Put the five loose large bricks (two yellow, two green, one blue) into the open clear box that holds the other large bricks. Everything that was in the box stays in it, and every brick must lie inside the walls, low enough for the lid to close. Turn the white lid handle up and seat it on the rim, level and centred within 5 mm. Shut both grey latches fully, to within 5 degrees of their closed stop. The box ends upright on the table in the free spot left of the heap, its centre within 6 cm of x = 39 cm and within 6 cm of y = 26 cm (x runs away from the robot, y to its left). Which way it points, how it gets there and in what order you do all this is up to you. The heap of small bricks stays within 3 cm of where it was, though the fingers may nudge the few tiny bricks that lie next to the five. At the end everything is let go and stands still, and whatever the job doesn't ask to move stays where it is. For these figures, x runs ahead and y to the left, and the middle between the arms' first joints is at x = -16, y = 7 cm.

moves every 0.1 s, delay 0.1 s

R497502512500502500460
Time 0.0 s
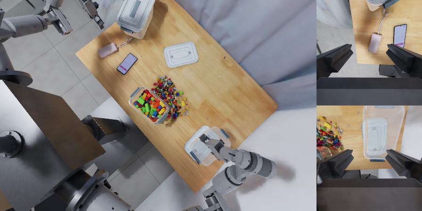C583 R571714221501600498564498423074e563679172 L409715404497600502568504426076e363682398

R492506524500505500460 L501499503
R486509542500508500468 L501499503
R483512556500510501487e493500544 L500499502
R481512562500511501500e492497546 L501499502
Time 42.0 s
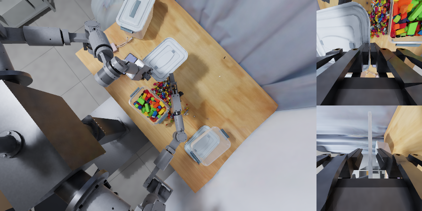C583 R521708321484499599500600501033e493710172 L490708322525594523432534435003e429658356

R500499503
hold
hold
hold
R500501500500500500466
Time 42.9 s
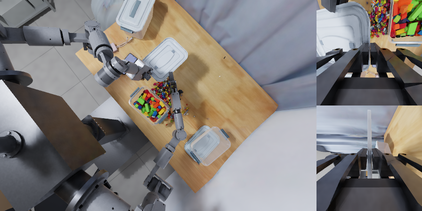C583 R521709323484499599501600501011e493710174 L490708322525594523433534434003e429658356

R500500500500500500490
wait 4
L500500500500500500515
L500500500500500500515
L500500500500500500513
hold
hold
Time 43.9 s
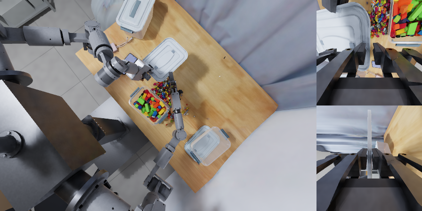C583 R521709323484499599501600501010e493710174 L490708322525594523433534434017e429658356

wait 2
L497490498
L494480496
L481480501498499501500
L468484507497499503500e497495518
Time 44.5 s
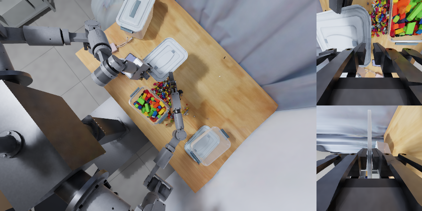C583 R521709323484499599501600501010e493710174 L488703322525594523433534434017e429656357

R498498495499501509490 L456492516495499505500e489501529
R497496490497502519490 L449497523494499506500
R495494484494503532490 L447501523493499507500
R493493479492504542490 L444505519493499507500
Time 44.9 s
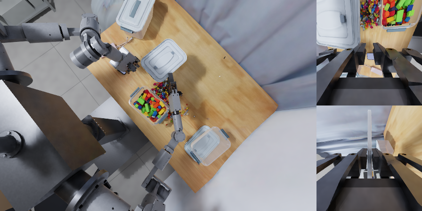C583 R519707320485499599478598498011e490710171 L469699329518597516432524431017e424659366

R492493476492504543490 L449520505493498507500
R492494475493505543490e485497471 L455533492492498508500e473525515
R490495473494506543490e480495470 L467537483493499508500e477521510
R488496470494505544490 L478536480494499506500
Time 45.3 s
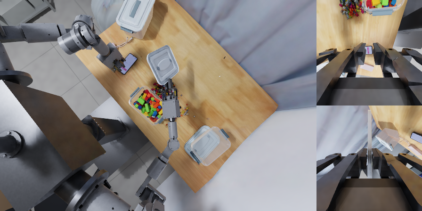C583 R516704310492502600420560493011e481709160 L448709330506600505431508428017e414669373

R486498468495506545490 L486526484496499504500
R485498467495507544490 L491517490498500503500
R484500466496507545490 L496508495
R483503464496507545490 L499502498
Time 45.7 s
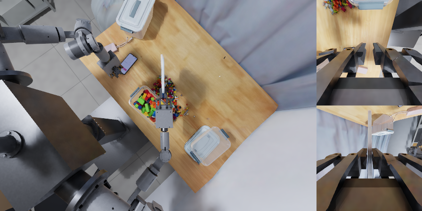C583 R509703297498506600400493498011e467704147 L443719324500600501432501427017e409675372

R482504463497507545490e469476464
R482507462498508545490e472473460
R481511461499509545490
R479512460499509545490
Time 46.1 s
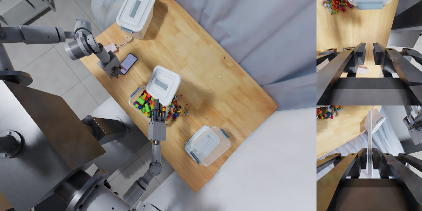C583 R502705281505510599429430510011e452693134 L443719324500600500432500427017e408675372

R476523461499509544490e472463469
R474534463500509542490e480465471
R475542472500507532490
R479548480500505522490
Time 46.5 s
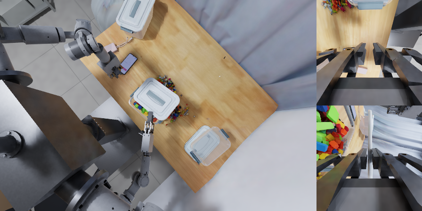C583 R492716265510514599487402515011e439679123 L443719324500600500432500427017e408675372

R486534489501503515490e500498498
R492521494500502509490e508503492
R496510497500501503490
R499502499
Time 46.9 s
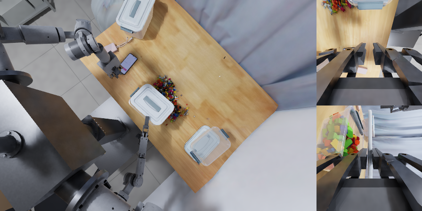C583 R486729260512516598507401515011e437677123 L443719324500600500432500427017e408675372

hold
hold
hold
R496506501
R492512502
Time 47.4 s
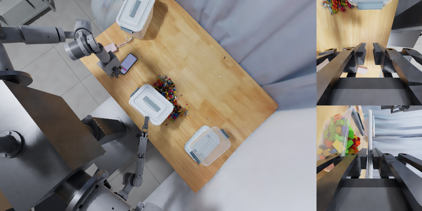C583 R486729260512515598507401515011e437677123 L443719324500600500432500427017e408675372

R491514502499501500490e502503500
R491513502e504503498
R494512501
R497512501
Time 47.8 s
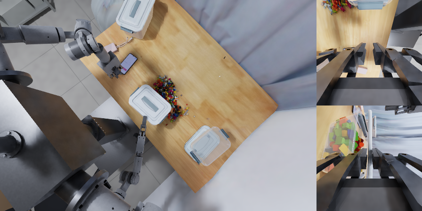C583 R483735261513516598507401515011e437678124 L443719324500600500432500427017e408675372

R497508503
R496503504e508504496
R497503502501501502490e511505493
R499505499503501504490
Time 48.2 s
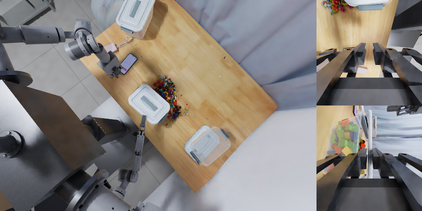C583 R481737263513515598508401514011e438679125 L443719324500600500432500427017e408675372

R500504498502500502490
R500503497501500501490
R501502495
R501501493e509500490
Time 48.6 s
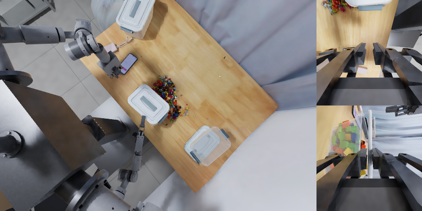C583 R480738262513513598509401511011e440681124 L443719324500600500432500427017e408675372

R501500494e510500488
R502500495
R501501497
hold
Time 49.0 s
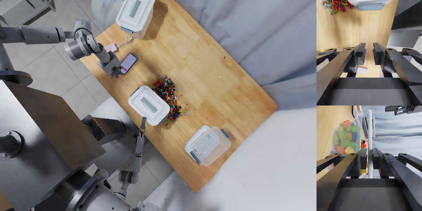C583 R481738260513513598510401511011e442681121 L443719324500600500432500427017e408676372

hold
hold
R500499500500500500514 L502503498500500500529
R500498500500500500508 L505506496500500500529
R499499491500500500506 L509512492499500500520
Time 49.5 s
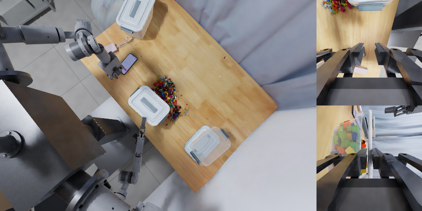C583 R481739260513513598510401511014e442680121 L443720323500600500432500427034e409676372

R497499482 L512516489
R497500477 L515519485
R498500475 L518522483
R506503474499500499500 L518523484
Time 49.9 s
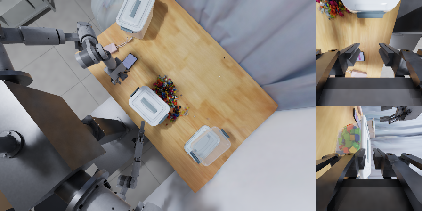C583 R479738252513513598511401511017e442677117 L449727318500600499432500427045e409677369

R514506473 L518523484
R527510471499498498500 L514522486
R537514470498497497500 L510520489
R543514482498498496500 L507519493
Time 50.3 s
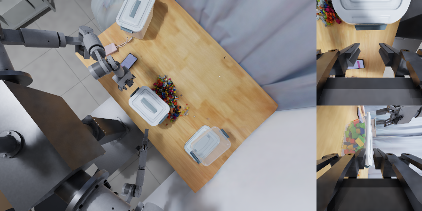C583 R488742240511514598508401513017e448676111 L456737312500600499432500427045e411678364

R545513494499498496500e527518502 L505518495
R539510514499498497500e523523512 L504518496
R533507530499498497500 L503518497
R530505535 L502517498
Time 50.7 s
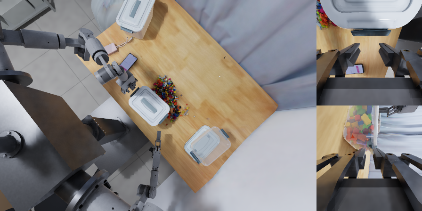C583 R506747240510516598503401516017e460683111 L458745309500600499432500427045e410680362

R529505535499499498500 L501516498
R521503528 L501512499e500499503
R514501519 L501508499e501497504
R507501509 L499505500
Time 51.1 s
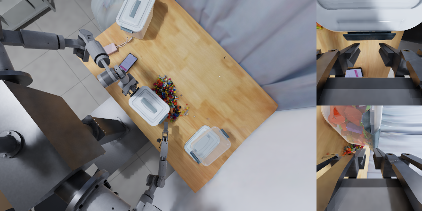C583 R517748253509516598501401516017e470692117 L459751308500600499432499427045e409681361

R502500502
hold
hold
hold
R495500502500499499482 L501500499
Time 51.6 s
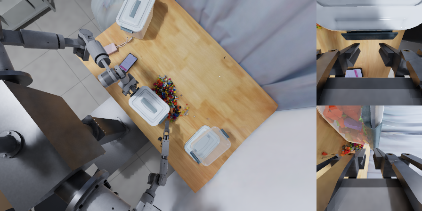C583 R518749255509516598501401516017e472693118 L458752308500600499432499427045e409681361

R492499504501499499482 L502500497501499500500
R492497505501500500492 L504498495
R493496505 L506495494
R494495506 L506494495
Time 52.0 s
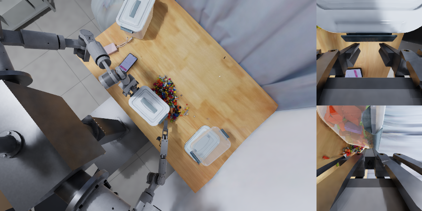C583 R516749256509516598501401516000e470693119 L459751307499600500433500426045e410680360

R494494506 L506493494
R494495505 L506494494e510490501
R494497505 L506496494e510489502
R494498505 L506497496
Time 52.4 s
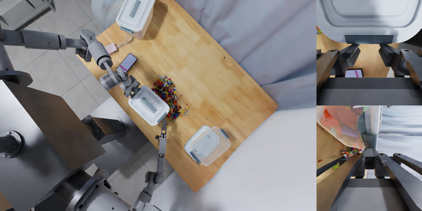C583 R514747258509517598500401517000e469693119 L462749305499600500433500426045e413678359

R493499505 L506499497
R495499503 L504499496
R496499502 L503499497
R496499502 L503500498
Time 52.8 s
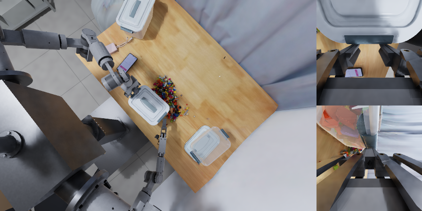C583 R514747258511517598502401517000e468693119 L462749305497600502433500426045e415676358

R496499501 L502500498
R496499501 L502499497
R496499502 L503500498
R496499502 L503500498
R496499501 L503499497
R496491501 L502492498
R497483501 L501484499
R497472504 L502473502
R496465508 L503466505
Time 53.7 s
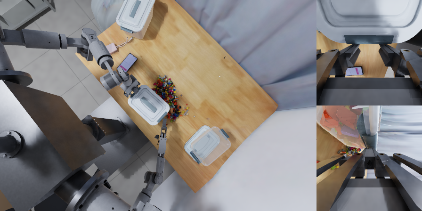C583 R514743258511518598502402518000e469692118 L462744306498600502433500426045e416674359

R498474522 L506475520
R500485535 L507486533e497486529
R502492548 L508494545e491488535
R503496557 L510499553
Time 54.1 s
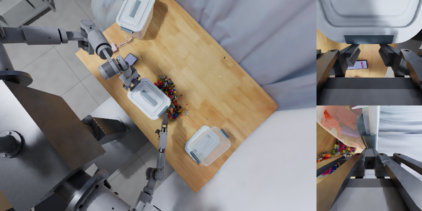C583 R515735269511518598503402518000e475695120 L463736317497600502432500426045e416669367

R503496560 L510501555
R503496559 L509500555
R503496559 L510500555
R503496560e539517549 L510500555
